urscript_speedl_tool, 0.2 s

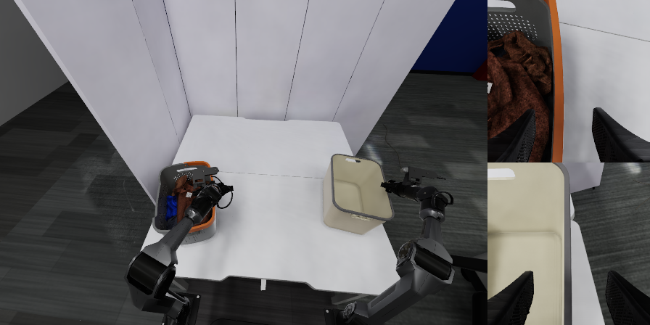R 677 712 492, 17 70 69, 96 4 -28, 56. L -129 715 478, -12 76 63, 99 2 17, 46. Camera 960, 0 75 66, 100 -1 0

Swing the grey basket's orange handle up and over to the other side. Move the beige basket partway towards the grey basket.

speedl(in_tool([-0.010, 0.025, 0.095, 0.02, -0.18, 0.06]), a=5) # right
rq_move(114) # right
speedl(in_tool([0.013, -0.005, 0.103, -0.02, -0.13, 0.02]), a=5) # left
rq_move(140) # left
